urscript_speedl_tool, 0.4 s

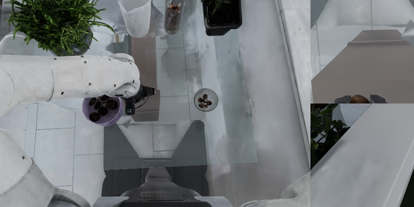R 514 446 404, -41 56 72, 87 -1 49, 79. L -67 730 190, 8 100 1, -100 8 0, 13. Camera 855, 0 97 22, 100 0 0

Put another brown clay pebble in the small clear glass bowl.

speedl(in_tool([0.000, 0.000, 0.000, 0.00, 0.00, 0.00]), a=5) # right
rq_move(0) # right
speedl(in_tool([-0.006, -0.136, 0.027, 0.07, 0.00, -0.01]), a=5) # left
rq_move(255) # left
